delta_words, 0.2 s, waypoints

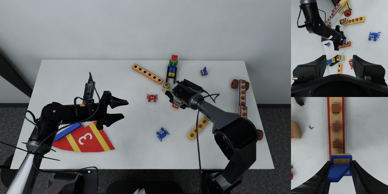R 175 826 359, 14 97 21, 86 -1 -52, 31. L -76 602 234, 81 52 29, -29 77 -58, 53. Camera 884, 1 91 42, 100 -1 0

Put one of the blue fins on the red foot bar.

R left 8 down 1 away 4 tipleft 1 close 14 L right 0 close 1
